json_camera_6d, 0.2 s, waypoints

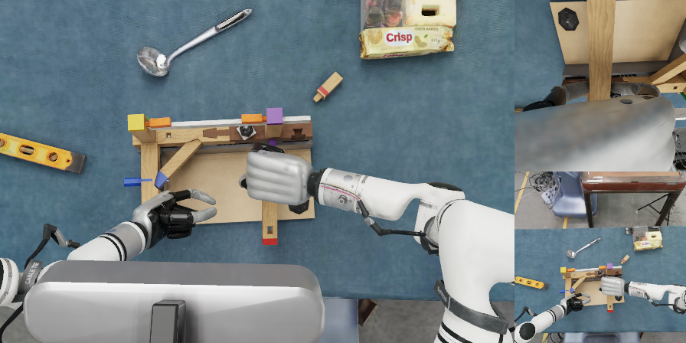R 22 0 957, -5 -13 99, -100 2 -5, 26, tips 4 98 118, -9 122 146, -17 78 93, -35 75 87, -51 83 81. L -80 62 948, 97 -25 6, -15 -35 93, 36, tips -1 88 123, 19 121 151, 18 81 75, 34 84 74, 51 87 68. Camera 1136, 0 -15 -99
{"right": {"position": [0.022, 0.000, 0.957], "rotation": [0.017, 0.991, 0.133, -0.998, 0.024, -0.052], "gripper": 0.026, "thumb": [0.004, 0.098, 0.118], "index": [-0.009, 0.122, 0.146], "middle": [-0.017, 0.078, 0.093], "ring": [-0.035, 0.075, 0.087], "little": [-0.051, 0.083, 0.081]}, "left": {"position": [-0.080, 0.062, 0.948], "rotation": [0.209, 0.904, 0.372, -0.150, -0.347, 0.926], "gripper": 0.036, "thumb": [-0.001, 0.088, 0.123], "index": [0.019, 0.121, 0.151], "middle": [0.018, 0.081, 0.075], "ring": [0.034, 0.084, 0.074], "little": [0.051, 0.087, 0.068]}}

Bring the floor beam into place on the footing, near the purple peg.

{"right": {"position": [0.008, 0.010, 0.961], "rotation": [0.045, 0.989, 0.143, -0.996, 0.056, -0.074], "gripper": 0.000, "thumb": [0.004, 0.098, 0.118], "index": [-0.009, 0.122, 0.146], "middle": [-0.017, 0.078, 0.093], "ring": [-0.035, 0.075, 0.087], "little": [-0.051, 0.083, 0.081]}, "left": {"position": [-0.048, 0.075, 0.969], "rotation": [0.360, 0.906, 0.222, -0.106, -0.197, 0.975], "gripper": 0.042, "thumb": [-0.001, 0.088, 0.122], "index": [0.019, 0.120, 0.151], "middle": [0.018, 0.080, 0.075], "ring": [0.034, 0.084, 0.073], "little": [0.051, 0.087, 0.068]}}
